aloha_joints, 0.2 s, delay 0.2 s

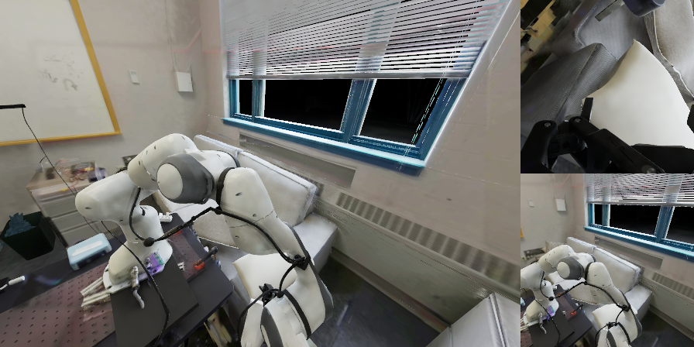R joints -59 55 -17 -97 40 97 -50, 226 -389 292, 24 75 -62, 67 33 66, 87. Camera -26 -617 996, 65 62 -44, 71 -70 4
[-1.034, 0.963, -0.288, -1.694, 0.697, 1.687, -0.878, 0.99]

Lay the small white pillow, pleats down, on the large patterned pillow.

[-1.391, 1.307, -0.124, -1.487, 0.970, 1.541, -1.133, 1.00]
